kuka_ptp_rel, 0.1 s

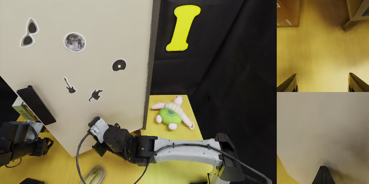R joints 79 105 91 -4 21 5, 165 138 291, 52 80 -30, 84 -54 2, 0. L joints -14 39 52 -68 -5 -5, 178 372 195, 58 -4 -82, -11 -99 -3, 56. Camera -118 -27 819, 70 -4 -72, -4 -100 2

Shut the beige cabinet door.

R: PTP_REL {A1 -0.53, A2 3.14, A3 4.50, A4 -1.91, A5 2.64, A6 1.01}
L: PTP_REL {A1 0.03, A2 0.06, A3 0.02, A4 0.00, A5 -0.08, A6 -0.15}
L: GRIP(57.0)
